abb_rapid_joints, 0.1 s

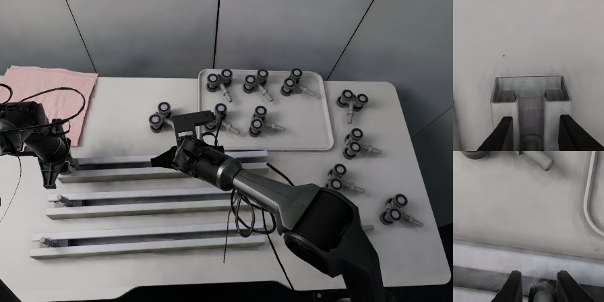R joints 51 128 -94 -23 45 53, 370 43 74, 41 8 -91, 19 -98 0, 22. L joints 5 113 -69 -1 50 -88, 354 335 54, 0 0 -100, 100 5 0, 30. Camera 28 22 843, 42 -9 -90, -3 -100 9
T_ROB_R: MoveAbsJ [50.6,127.7,-94.1,-23.1,44.9,53.1], vmax, fine, tool0;
T_ROB_R: g_MoveTo 22.0;
T_ROB_L: MoveAbsJ [4.7,113.1,-68.6,-0.7,50.3,-88.0], vmax, fine, tool0;
T_ROB_L: g_MoveTo 30.0;

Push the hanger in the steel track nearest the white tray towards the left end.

T_ROB_R: MoveAbsJ [55.4,133.4,-101.4,-28.1,46.5,58.7], vmax, fine, tool0;
T_ROB_R: g_MoveTo 22.2;
T_ROB_L: MoveAbsJ [4.8,114.9,-67.8,-0.6,49.2,-87.5], vmax, fine, tool0;
T_ROB_L: g_MoveTo 30.2;
